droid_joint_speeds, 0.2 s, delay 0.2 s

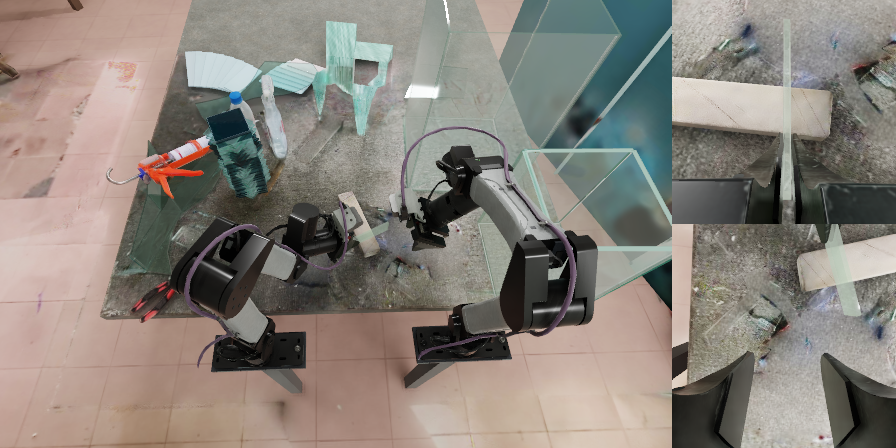R joints 3 79 58 -68 -41 -93, 219 -132 128, -3 65 -76, 99 10 4, 55. L joints -28 90 19 43 34 17, 256 -3 46, 38 -84 -39, -91 -41 -1, 5. Camera -169 43 868, 50 0 -87, -4 -100 -2

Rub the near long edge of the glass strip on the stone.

[0.00, 0.00, 0.00, 0.00, 0.00, 0.00, 0.37, -0.01, 0.00, -0.01, 0.04, -0.03, -0.01, 1.00]
